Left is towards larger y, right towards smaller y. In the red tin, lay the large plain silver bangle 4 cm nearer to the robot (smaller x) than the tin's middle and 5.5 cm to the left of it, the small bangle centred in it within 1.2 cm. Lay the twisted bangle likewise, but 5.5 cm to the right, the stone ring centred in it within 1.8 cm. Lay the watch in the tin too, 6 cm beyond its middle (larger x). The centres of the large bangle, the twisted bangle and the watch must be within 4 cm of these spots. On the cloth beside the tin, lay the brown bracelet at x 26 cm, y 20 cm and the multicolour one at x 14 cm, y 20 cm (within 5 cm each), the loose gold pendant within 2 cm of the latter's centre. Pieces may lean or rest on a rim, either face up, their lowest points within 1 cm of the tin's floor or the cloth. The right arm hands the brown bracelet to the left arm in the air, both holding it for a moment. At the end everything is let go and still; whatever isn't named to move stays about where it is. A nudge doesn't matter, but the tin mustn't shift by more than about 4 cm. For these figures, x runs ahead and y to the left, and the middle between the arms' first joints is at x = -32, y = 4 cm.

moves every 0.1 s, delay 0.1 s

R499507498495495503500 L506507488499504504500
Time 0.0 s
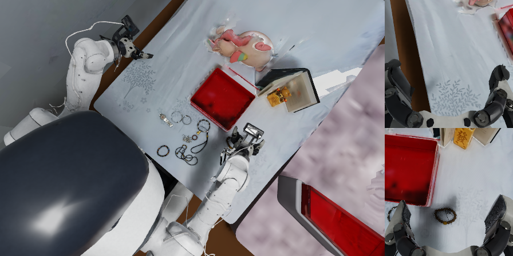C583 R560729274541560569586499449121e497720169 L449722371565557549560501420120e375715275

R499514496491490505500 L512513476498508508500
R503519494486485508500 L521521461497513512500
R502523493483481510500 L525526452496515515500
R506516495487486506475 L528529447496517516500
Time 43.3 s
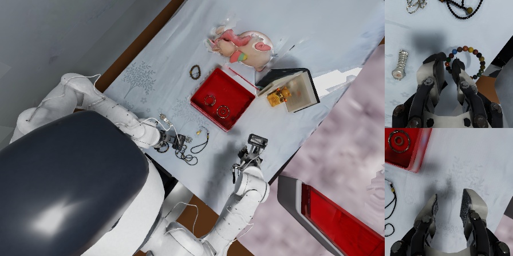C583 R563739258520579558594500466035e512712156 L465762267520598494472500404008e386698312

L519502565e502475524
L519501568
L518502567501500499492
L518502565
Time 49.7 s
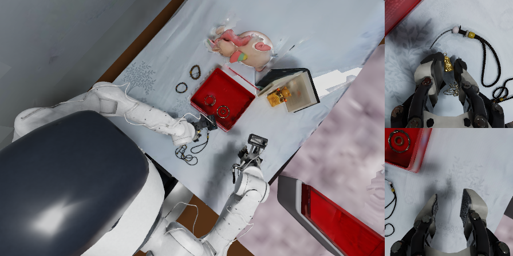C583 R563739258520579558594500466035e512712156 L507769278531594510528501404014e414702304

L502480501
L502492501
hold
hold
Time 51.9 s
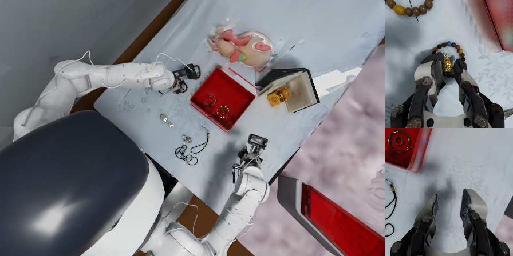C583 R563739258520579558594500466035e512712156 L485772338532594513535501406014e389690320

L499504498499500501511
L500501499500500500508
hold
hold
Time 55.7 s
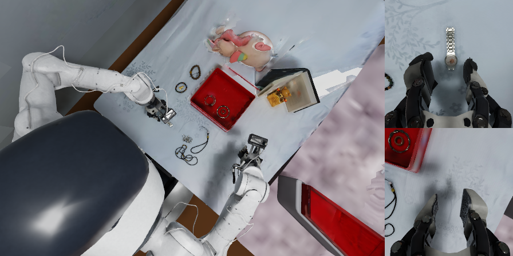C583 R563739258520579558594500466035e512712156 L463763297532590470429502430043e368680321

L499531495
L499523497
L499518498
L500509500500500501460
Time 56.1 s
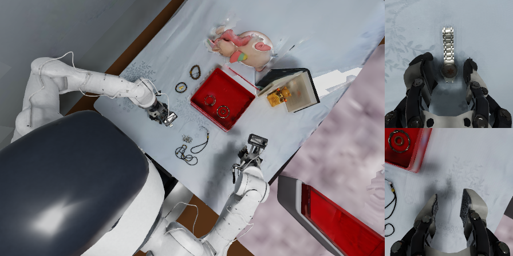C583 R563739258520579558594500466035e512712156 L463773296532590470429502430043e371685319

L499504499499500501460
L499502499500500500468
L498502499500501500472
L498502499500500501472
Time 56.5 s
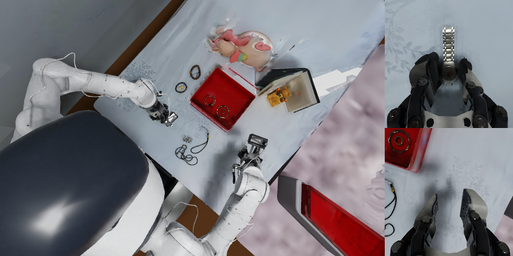C583 R563739258520579558594500466035e512712156 L463774296532590470429502430028e371685319

L498502500500500501472
L498488500
L498474500
L502467500
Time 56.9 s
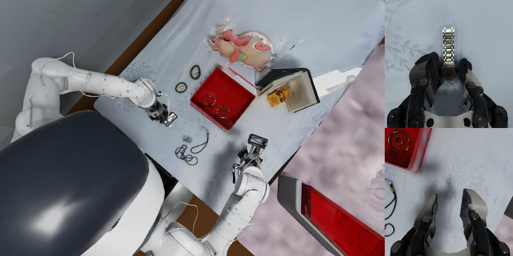C583 R563739258520579558594500466035e512712156 L462774296531590470429501430028e371685319

L502469501
L501483501
L501494501
hold
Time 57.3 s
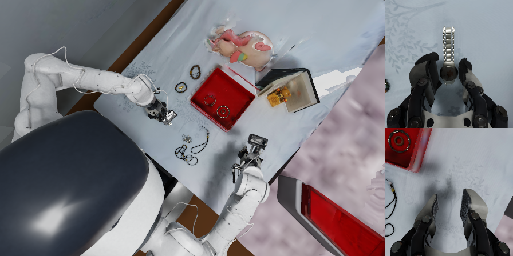C583 R563739258520579558594500466035e512712156 L463763296531590470429501430028e369681321

hold
L512495506500495500490
L525490511499490499490
L543482518500484497490
L551478522500480498490
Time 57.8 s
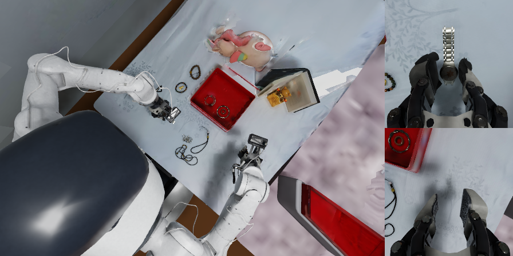C583 R563739258520579558594500466035e512712156 L469760298534590473436501423028e373682322

L558476524500478497490
L560477525500477497490
L560483525500478497490
L561488525500479497490e545518490
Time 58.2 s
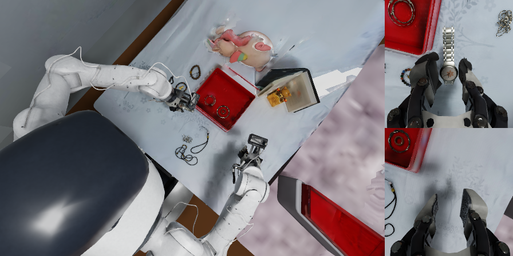C583 R563739258520579558594500466035e512712156 L492752308544589485464502407028e386687322

L560502525499478497490e548521484
L559513523498477497490
L554526522499477498490
L553529522499477498490
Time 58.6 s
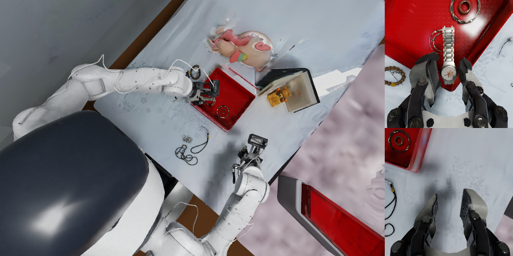C583 R563739258520579558594500466035e512712156 L516754318550587500496503400028e406693316

L549532520499478498490
L548532520499478498490
L537526516499483499490
L526520512500487500490
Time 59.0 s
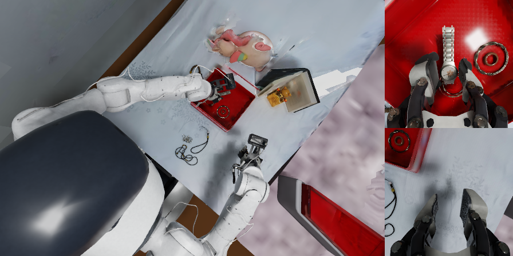C583 R563739258520579558594500466035e512712156 L536766326551585515526501404028e426694305

L513516509500493500490
L505514503
L500509502500499501514
L501502500500499501511
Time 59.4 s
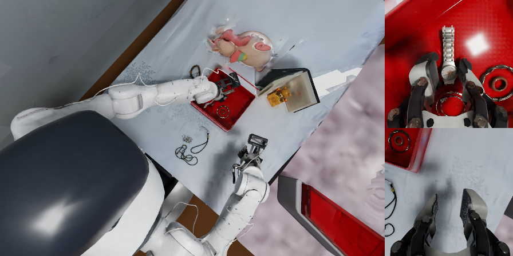C583 R563739258520579558594500466035e512712156 L541772329549585519535501406029e437691299

L501499500500500500509
hold
hold
hold
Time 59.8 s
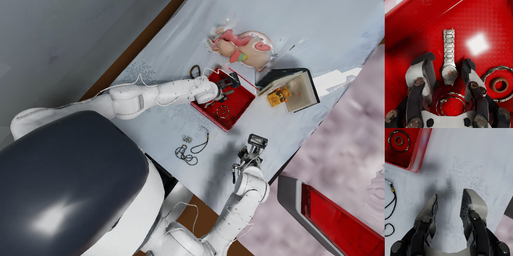C583 R563739258520579558594500466035e512712156 L541772329549585519535501406038e437691299

hold
L495486501
L490472503
L476460508501499498500
L464454510501498497500
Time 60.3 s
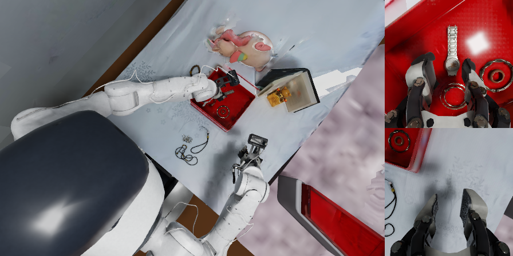C583 R563739258520579558594500466035e512712156 L539768330548585519535501406038e433692302

L452458513501498497507
L449462513501499496507
L442474515501499497522
L439482517501499498518e436504506
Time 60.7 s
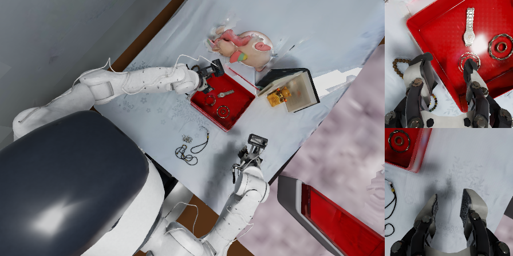C583 R563739258520579558594500466035e512712156 L518750336551583522538501407047e406695314

L436488518501498498528e436501500
L436490517500498498519
L435491518501498498512
L435490519501498498500
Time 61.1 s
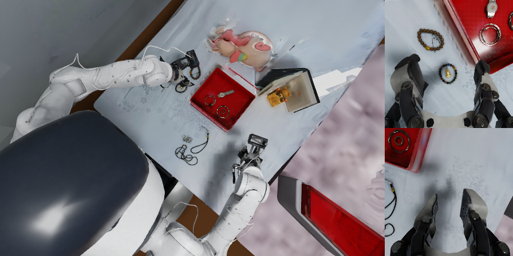C583 R563739258520579558594500466035e512712156 L492744343553581524540501408078e381693315

L436491517501498499500
L438491518501498499500
L450494514e456474489
L461496511501498500500e468479490
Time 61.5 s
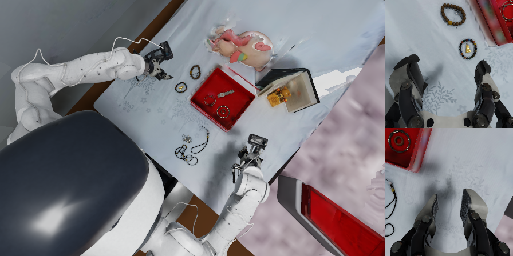C583 R563739258520579558594500466035e512712156 L468740350555579526542500409079e358683313

L480498504
L492500502
hold
hold
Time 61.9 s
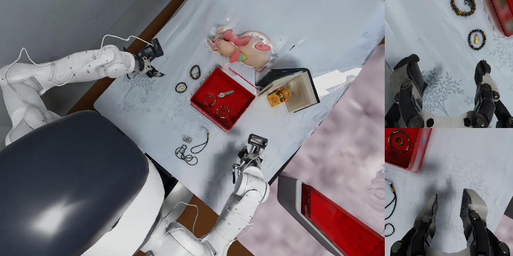C583 R563739258520579558594500466035e512712156 L461739352555579527543501410079e351678311

hold
hold
hold
hold
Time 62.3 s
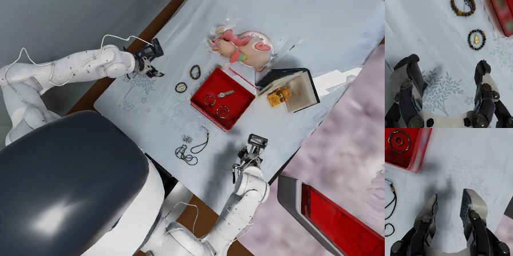C583 R563739258520579558594500466035e512712156 L461739352555579527543501410079e351678311

hold
hold
hold
hold
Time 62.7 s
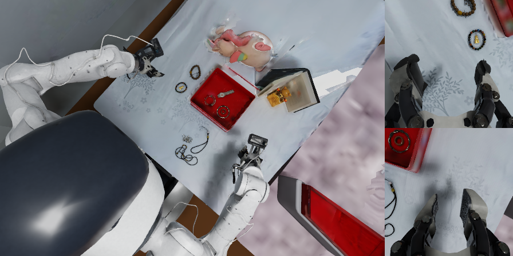C583 R563739258520579558594500466035e512712156 L461739352555579527543501410079e351678311

hold
hold
hold
hold
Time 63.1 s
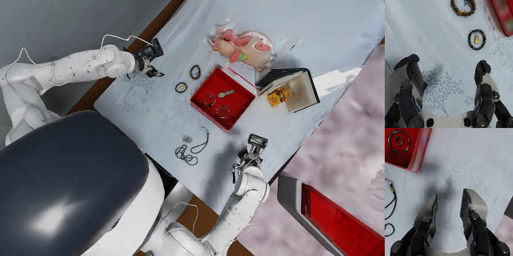C583 R563739258520579558594500466035e512712156 L461739352555579527543501410079e351678311

done
